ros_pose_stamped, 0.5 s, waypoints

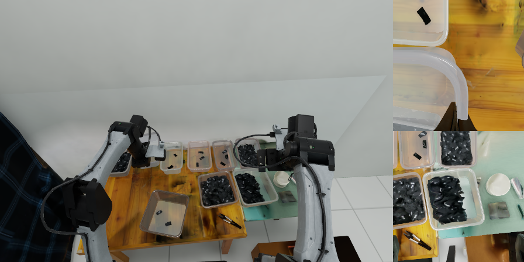R 281 -316 314, 48 -2 -88, -3 -100 0, 98. L 402 156 162, 10 -11 -99, -99 -9 -9, 2. Camera -88 -58 887, 68 0 -74, -4 -100 -3
right_pose: {position: {x: 0.2811, y: -0.3160, z: 0.3142}, orientation: {x: 0.969, y: -0.015, z: 0.248, w: 0.004}}
right_gripper: {position: 0.0982}
left_pose: {position: {x: 0.4020, y: 0.1565, z: 0.1623}, orientation: {x: 0.734, y: -0.675, z: 0.075, w: 0.010}}
left_gripper: {position: 0.0019}

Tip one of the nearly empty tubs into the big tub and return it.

right_pose: {position: {x: 0.2810, y: -0.3159, z: 0.3143}, orientation: {x: 0.969, y: -0.015, z: 0.248, w: 0.004}}
left_pose: {position: {x: 0.4603, y: 0.1792, z: 0.1212}, orientation: {x: 0.706, y: -0.701, z: 0.074, w: -0.064}}
left_gripper: {position: 0.0000}
